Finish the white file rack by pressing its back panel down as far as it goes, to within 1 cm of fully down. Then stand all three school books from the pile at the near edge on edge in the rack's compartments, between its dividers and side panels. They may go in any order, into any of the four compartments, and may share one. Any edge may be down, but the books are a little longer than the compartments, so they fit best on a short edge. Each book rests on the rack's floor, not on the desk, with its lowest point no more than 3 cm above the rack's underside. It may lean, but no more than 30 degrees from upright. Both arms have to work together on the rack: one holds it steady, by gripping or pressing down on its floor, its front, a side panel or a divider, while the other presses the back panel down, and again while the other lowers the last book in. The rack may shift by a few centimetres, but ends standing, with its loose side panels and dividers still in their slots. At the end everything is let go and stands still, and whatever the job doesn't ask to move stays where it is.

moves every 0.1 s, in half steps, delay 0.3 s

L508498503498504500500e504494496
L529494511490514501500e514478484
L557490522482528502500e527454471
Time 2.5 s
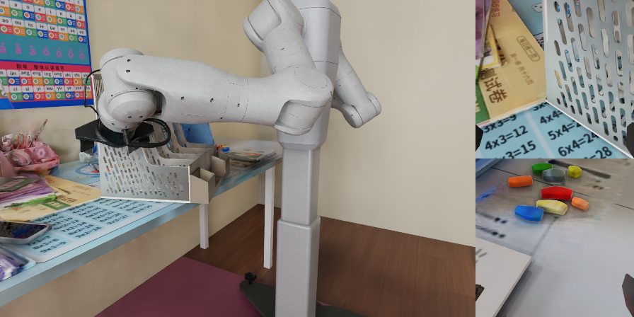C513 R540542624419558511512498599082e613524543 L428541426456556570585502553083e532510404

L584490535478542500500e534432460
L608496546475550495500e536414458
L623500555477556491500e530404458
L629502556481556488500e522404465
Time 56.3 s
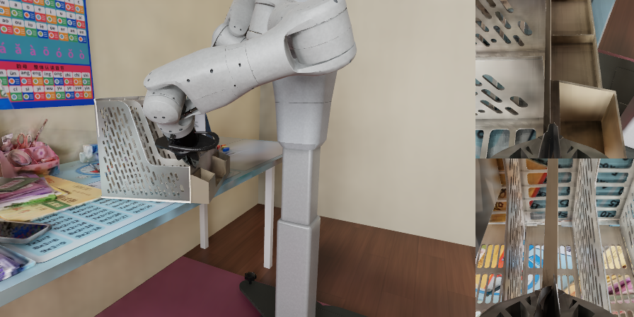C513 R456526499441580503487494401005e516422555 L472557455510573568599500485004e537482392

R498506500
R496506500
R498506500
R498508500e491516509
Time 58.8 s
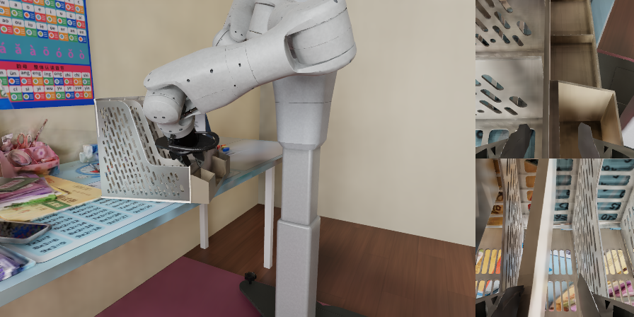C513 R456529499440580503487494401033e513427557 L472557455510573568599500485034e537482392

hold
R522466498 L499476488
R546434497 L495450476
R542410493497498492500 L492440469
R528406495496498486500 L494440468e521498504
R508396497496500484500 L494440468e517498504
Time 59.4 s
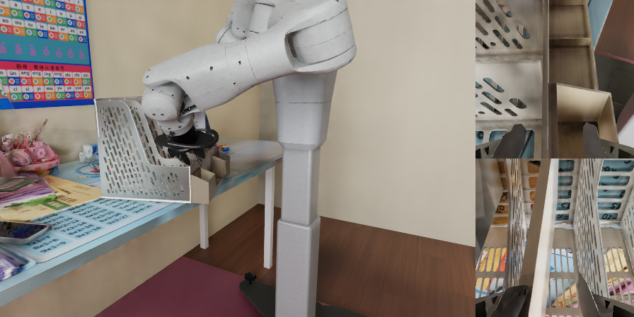C513 R459525499440580503487494401033e515425559 L472553454511573568599500485037e538481392

R502396496496500482500 L491438471
R494434497495502492500 L494464481
R494476497 L497490492
hold
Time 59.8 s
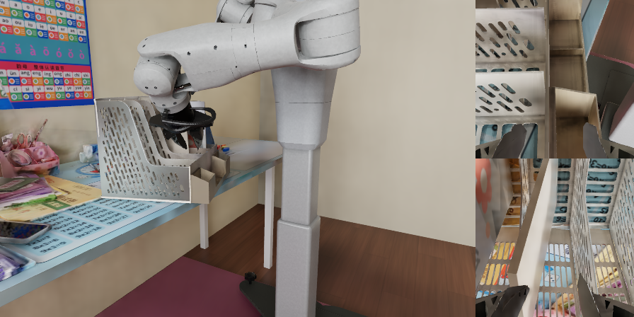C513 R465507499450586502487495401033e522418566 L471541448511573568599499485037e541480392

hold
hold
hold
hold
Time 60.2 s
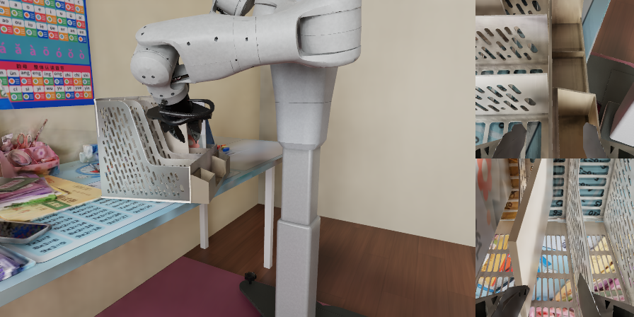C513 R464501499451587501487493401033e524417568 L471538447510573568599500485037e541480392

hold
hold
hold
hold
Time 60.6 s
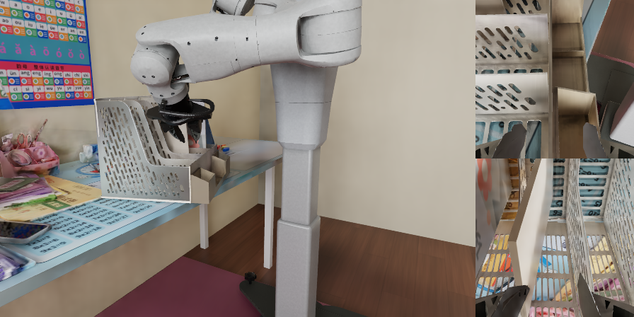C513 R464501499451587501487493401033e524417568 L471538447510573568599500485037e541479392

hold
hold
hold
hold
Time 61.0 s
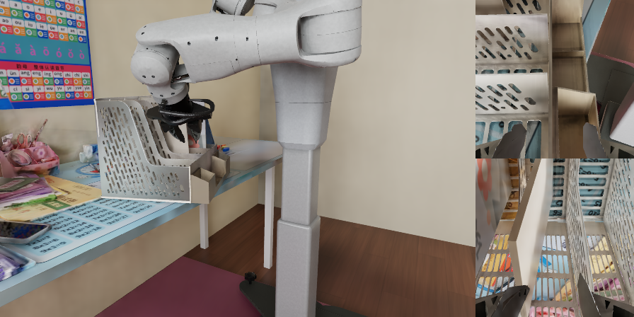C513 R464501499451587501486493401033e524417568 L471538447510573568599500485037e541479392

done
